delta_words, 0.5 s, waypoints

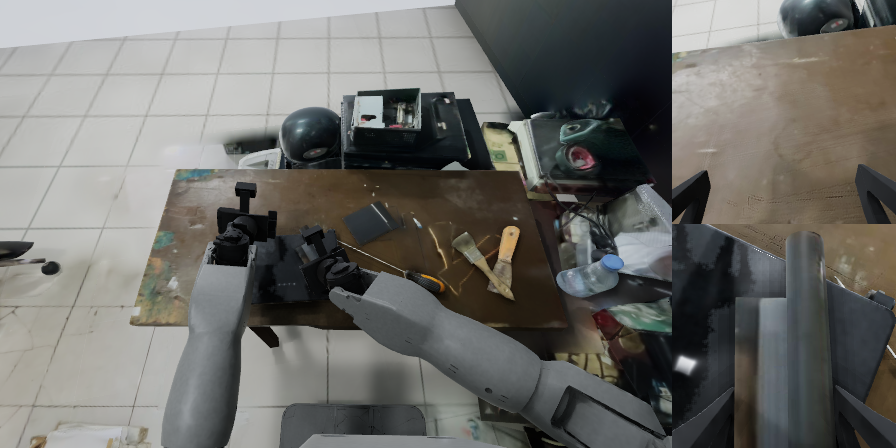R -42 754 313, -30 79 53, 87 1 49, 59. L -214 719 436, -5 62 79, 99 12 -4, 89. Base. Head 0 60. Camera 799, 0 87 49, 100 0 0

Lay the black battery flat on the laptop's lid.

R right 1 down 1 away 6 tipaway 0 close 41 L right 0 B500500500 E500501
